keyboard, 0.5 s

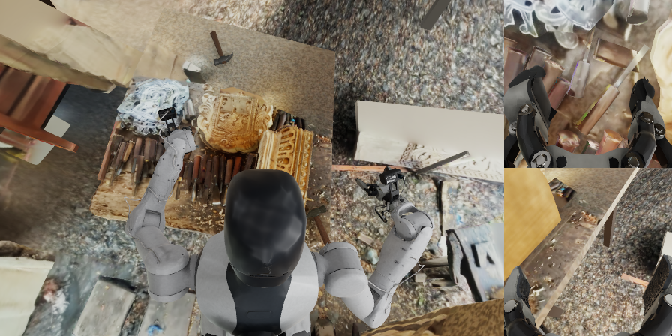R 455 1041 381, -37 28 88, 93 4 38, 120. L -327 1122 606, -25 75 61, 93 2 36, 83. Camera 1240, 0 93 36, 100 0 0

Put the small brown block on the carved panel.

L> d7 f35 w47 k4 q12 x15
